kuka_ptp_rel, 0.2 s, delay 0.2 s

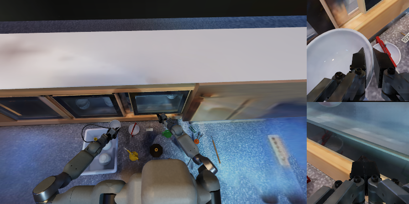R joints -43 70 -7 72 23 -12 -10, 636 -24 218, 74 52 -43, 58 -82 -1, 0. L joints 55 -11 18 -99 -51 -5 7, 485 314 282, 70 -44 -56, -62 -77 -18, 11. Camera 37 43 1508, 50 -3 -87, -5 -100 1

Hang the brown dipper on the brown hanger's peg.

R: PTP_REL {A1 -3.05, A2 -3.51, A3 1.47, A4 4.51, A5 0.66, A6 -0.87, A7 -0.38}
L: PTP_REL {A1 1.94, A2 -1.30, A3 1.87, A4 -3.12, A5 3.56, A6 -0.10, A7 -3.72}
L: GRIP(0.0)
